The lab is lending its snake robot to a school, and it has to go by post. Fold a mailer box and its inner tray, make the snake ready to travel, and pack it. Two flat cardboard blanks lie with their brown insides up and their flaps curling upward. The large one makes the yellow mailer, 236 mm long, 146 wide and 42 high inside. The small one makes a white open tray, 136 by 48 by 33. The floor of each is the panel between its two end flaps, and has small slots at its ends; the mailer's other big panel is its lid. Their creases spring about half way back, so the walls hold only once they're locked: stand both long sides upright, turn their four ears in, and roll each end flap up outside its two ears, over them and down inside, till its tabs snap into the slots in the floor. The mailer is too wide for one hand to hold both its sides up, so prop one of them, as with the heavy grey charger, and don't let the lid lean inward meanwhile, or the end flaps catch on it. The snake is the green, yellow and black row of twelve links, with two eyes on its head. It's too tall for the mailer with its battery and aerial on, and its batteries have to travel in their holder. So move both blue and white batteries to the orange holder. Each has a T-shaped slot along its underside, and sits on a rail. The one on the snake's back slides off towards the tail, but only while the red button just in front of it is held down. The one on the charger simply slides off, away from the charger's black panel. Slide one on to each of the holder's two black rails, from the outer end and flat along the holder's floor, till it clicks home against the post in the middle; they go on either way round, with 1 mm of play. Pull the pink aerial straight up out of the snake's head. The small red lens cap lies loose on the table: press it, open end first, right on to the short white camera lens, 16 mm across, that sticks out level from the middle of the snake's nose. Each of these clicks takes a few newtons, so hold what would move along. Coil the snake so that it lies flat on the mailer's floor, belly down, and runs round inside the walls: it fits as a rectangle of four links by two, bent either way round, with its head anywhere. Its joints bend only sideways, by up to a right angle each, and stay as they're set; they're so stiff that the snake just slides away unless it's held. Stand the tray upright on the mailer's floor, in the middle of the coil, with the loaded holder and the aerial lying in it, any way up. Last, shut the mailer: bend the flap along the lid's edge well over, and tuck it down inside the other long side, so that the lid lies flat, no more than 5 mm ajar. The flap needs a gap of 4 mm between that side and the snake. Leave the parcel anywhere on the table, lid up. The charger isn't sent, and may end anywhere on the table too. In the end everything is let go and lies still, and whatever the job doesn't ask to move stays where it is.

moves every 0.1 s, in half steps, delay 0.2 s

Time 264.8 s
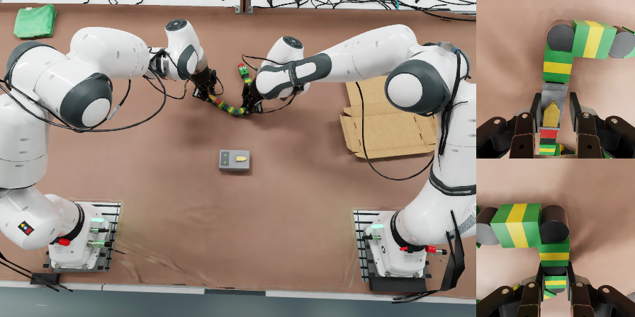C570 R504772400459589482536498407025e602643349 L473771415520597489548499588034e410636340

R480502526500456508490e492556526 L512514522498524496500
R482502528500456506490e488558524 L514514520498524496500
R482502528500456506490 L512514518496524496500
R480504528502458504490 L512514516496522498500
R478506528502464506490 L510514514496520498500
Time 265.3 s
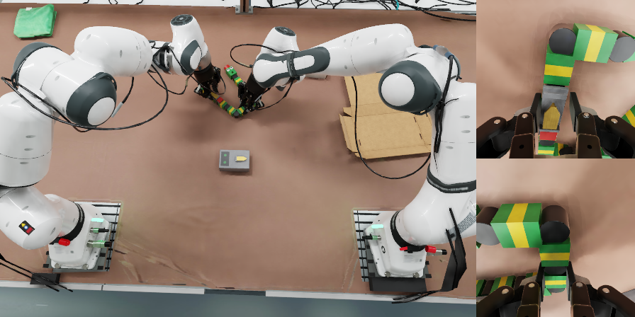C570 R503772400465589470561497421025e601649352 L475771418519597487559499581034e410640343

R480506528502470506490 L508512514496516498500
R482506528502480504490 L504512510496512498500
R486506528504488504490 L502512506496510496500
R486506524504492504490 L500512500496508496500
R488506522502494504490 L496510494496506496500
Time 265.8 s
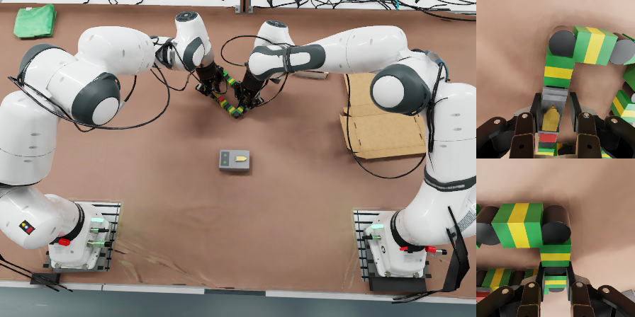C570 R502772401469588464572497431025e599654353 L476772420517597486564500576034e411642344

R488506522502494504490 L492510488496506496500
R488504520 L492510488496506496500
R488504518 L494510488496506496500
R492502514 L496508486496506496500
R496498510 L498508486496504496500
